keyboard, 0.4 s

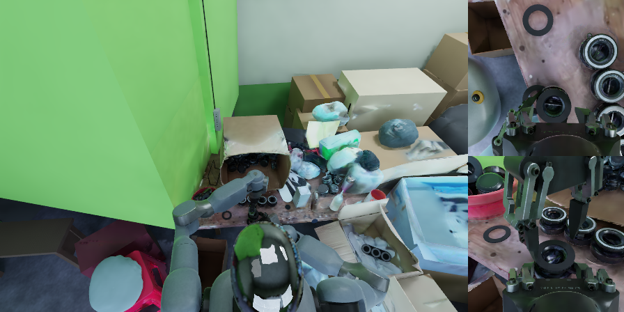R 73 1191 641, -47 57 67, 82 1 57, 60. L 73 1146 642, 1 100 0, 29 0 96, 66. Camera 1214, -2 73 69, 100 3 0

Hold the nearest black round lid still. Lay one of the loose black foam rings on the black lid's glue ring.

R> x13 L> x23
